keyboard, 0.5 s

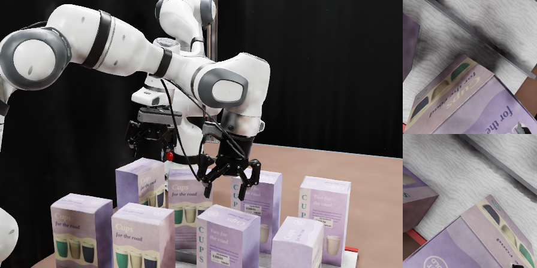R 54 504 1114, -20 98 -4, 95 20 26, 81. L -158 501 1393, -19 98 -4, -95 -20 -25, 81. Camera 771, 0 29 96, 100 0 0

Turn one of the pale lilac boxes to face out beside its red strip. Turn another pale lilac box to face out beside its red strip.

R> d11 w2 k1 e3 L> a8 f1 s2 e3 x1
